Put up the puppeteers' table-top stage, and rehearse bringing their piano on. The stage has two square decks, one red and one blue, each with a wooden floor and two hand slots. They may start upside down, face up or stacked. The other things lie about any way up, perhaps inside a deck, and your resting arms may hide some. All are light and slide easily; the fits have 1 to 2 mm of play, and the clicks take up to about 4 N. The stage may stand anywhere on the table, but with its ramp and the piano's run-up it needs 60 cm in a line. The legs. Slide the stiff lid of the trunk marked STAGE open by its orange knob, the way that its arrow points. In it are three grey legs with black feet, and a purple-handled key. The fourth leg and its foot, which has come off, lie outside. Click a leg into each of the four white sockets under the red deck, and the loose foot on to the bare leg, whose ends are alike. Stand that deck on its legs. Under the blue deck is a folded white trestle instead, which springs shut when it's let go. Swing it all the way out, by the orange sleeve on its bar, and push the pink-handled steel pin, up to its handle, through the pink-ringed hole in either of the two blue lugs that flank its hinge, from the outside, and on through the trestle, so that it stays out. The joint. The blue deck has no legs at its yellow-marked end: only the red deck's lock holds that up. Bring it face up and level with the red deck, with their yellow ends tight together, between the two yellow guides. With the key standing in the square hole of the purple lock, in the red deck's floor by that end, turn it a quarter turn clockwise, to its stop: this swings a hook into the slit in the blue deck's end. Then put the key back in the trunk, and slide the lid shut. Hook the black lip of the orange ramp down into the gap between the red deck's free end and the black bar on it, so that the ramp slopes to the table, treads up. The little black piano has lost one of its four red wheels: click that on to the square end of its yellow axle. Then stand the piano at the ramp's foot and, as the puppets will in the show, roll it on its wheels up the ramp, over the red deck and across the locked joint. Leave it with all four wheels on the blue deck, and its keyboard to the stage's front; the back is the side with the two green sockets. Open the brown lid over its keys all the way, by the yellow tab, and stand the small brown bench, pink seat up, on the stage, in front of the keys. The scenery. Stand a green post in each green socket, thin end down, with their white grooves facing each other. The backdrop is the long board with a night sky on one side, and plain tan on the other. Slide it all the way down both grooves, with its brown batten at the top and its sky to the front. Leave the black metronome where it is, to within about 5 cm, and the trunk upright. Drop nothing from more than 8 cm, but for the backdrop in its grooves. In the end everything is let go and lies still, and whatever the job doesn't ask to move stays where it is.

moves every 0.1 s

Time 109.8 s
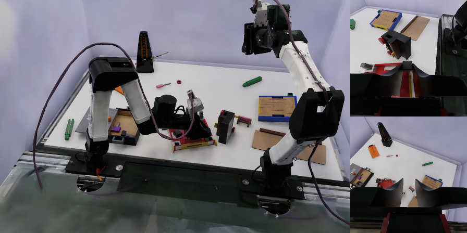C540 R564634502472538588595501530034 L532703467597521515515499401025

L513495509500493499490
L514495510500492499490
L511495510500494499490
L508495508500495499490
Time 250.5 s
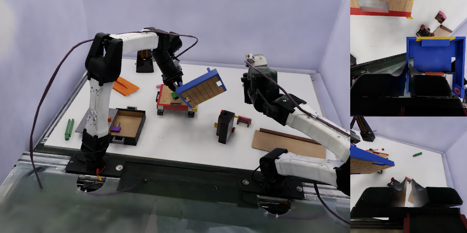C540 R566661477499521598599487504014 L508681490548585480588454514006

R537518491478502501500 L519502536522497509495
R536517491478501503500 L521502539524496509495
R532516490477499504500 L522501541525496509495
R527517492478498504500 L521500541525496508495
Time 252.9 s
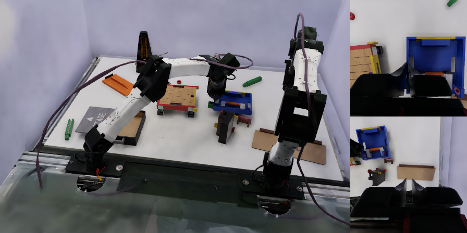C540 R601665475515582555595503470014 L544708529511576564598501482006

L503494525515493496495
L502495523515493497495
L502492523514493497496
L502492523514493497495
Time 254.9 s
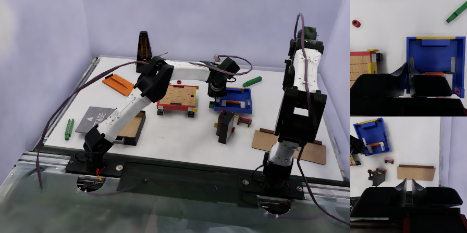C540 R601665475515582555595503470014 L545710536508567574599501488006

L500498499
L500498499
L501498499
L501498499
hold
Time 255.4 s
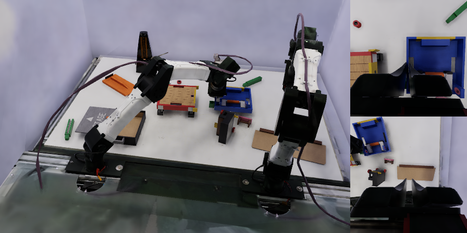C540 R601666475515582555595503470014 L545710536508567574599501488006

hold
L500502499
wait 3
L501505500
L501509500500500498496
L501511500
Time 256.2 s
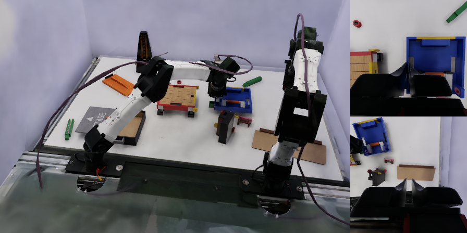C540 R601666475515582555595503470014 L545710535508567574599501488006

L501514500
L500512500
L501512500
L501513500
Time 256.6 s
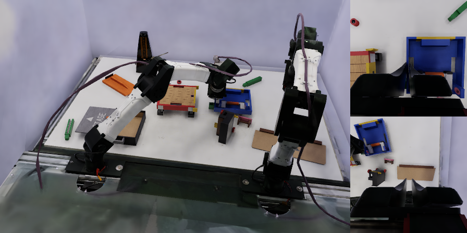C540 R601666475515582555595503470014 L545712535508567574599501488006

L501514500
L500513500
L500511500
L500510500
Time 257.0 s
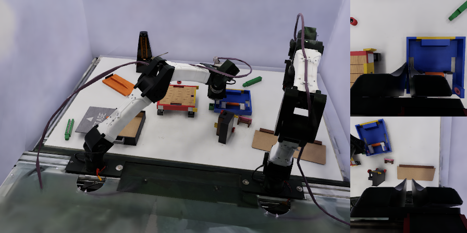C540 R601666475515582555595503470014 L545713536509567574599501488006

L500509499
L499508499
L500504500
L500503500
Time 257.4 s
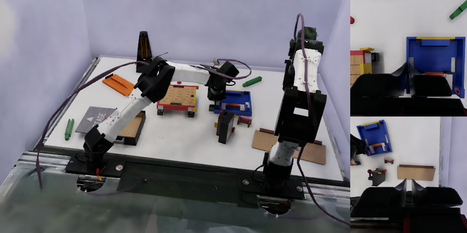C540 R601666475515582555595503470014 L545715535509567574599500488006

L499502500
L499502500
L499502500
L499503499
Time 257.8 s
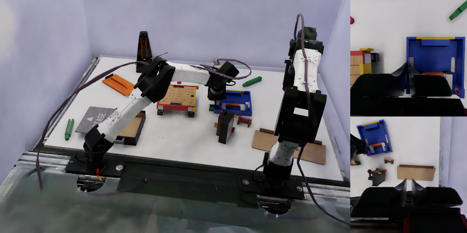C540 R601666475515582555595503470014 L545715536509566574599499488006

L498502499
L498502499
L498503499
L498502499
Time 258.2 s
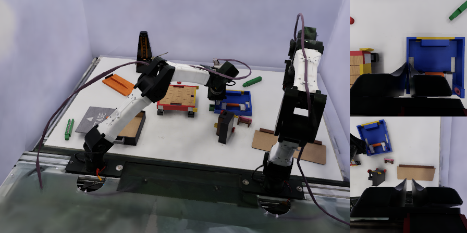C540 R601666475515582555595503470014 L545714536510566574599499488006

L498503499
L498502499499500500514
L498503499499500501507
L498502499499500501505
L499497499
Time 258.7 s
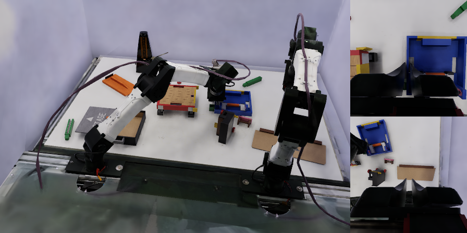C540 R601666475515582555595503470014 L545716536510567574599498488012

L499497499
L499497499
L499497499
L500492495
L501486492501501501500
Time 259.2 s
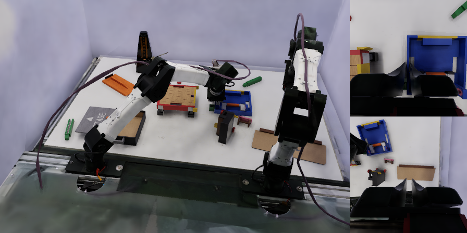C540 R601666475515582555595503470014 L545716535510567573599498488012

L500480485
L498474479
L497466470
L496458463
